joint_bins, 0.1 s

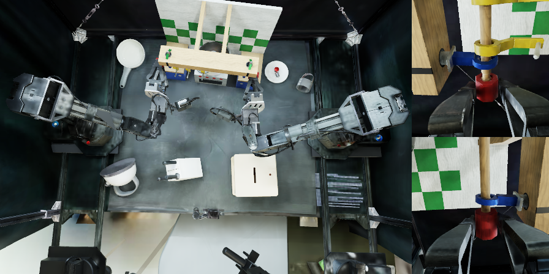R joints 14 9 24 -85 99 34, 127 -110 275, 100 7 1, -1 1 100, 23. L joints -11 -2 44 93 96 -43, 168 181 274, 98 -13 11, 11 -2 -99, 23. Camera -200 22 1029, 18 1 -98, 2 -100 -1

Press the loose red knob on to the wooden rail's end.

128 128 128 128 128 128 0 128 130 125 128 128 129 0
